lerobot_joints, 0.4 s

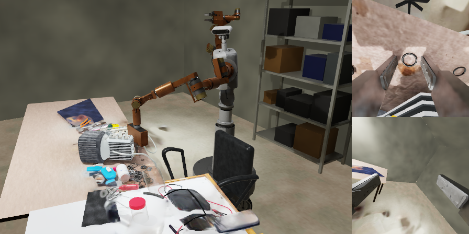R joints 130 18 5 -118 108 126 31, 190 -529 689, 100 3 3, 2 -89 46, 84. L joints 10 11 11 -68 -110 65 145, 569 838 12, 0 0 -100, -64 77 0, 32. Base. Head 56 32. Camera 239 2393 798, 7 -94 -34, -100 -8 0
{"right_j1.pos": 130.1, "right_j2.pos": 17.9, "right_j3.pos": 5.3, "right_j4.pos": -117.5, "right_j5.pos": 108.4, "right_j6.pos": 125.7, "right_j7.pos": 31.5, "right_grip.pos": 100, "left_j1.pos": 10.5, "left_j2.pos": 10.7, "left_j3.pos": 10.7, "left_j4.pos": -67.8, "left_j5.pos": -110.2, "left_j6.pos": 64.7, "left_j7.pos": 145.0, "left_grip.pos": 38, "forward.pos": 0.0, "left.pos": 0.0, "turn_left.pos": 0.0, "pan.pos": 56.4, "tilt.pos": 32.2}

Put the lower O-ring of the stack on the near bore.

{"right_j1.pos": 130.1, "right_j2.pos": 17.9, "right_j3.pos": 5.3, "right_j4.pos": -117.5, "right_j5.pos": 108.4, "right_j6.pos": 125.7, "right_j7.pos": 31.5, "right_grip.pos": 100, "left_j1.pos": 10.5, "left_j2.pos": 10.7, "left_j3.pos": 10.7, "left_j4.pos": -67.7, "left_j5.pos": -110.5, "left_j6.pos": 64.6, "left_j7.pos": 145.1, "left_grip.pos": 19, "forward.pos": 0.0, "left.pos": 0.0, "turn_left.pos": 0.0, "pan.pos": 56.4, "tilt.pos": 32.3}
